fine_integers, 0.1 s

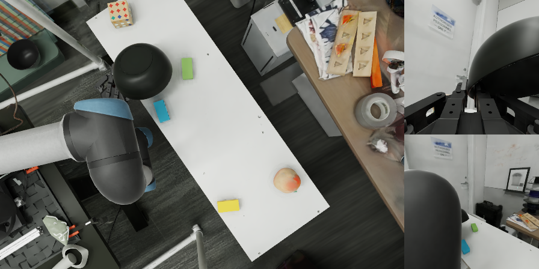R 511 189 76, 64 64 43, 66 -74 12, 8. Camera 607 -137 1026, 2 4 -100, 86 -50 0
51112,18859,7580,-12835,-6342,-21602,828

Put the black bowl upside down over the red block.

49715,20532,6542,-12067,-5256,-20763,22
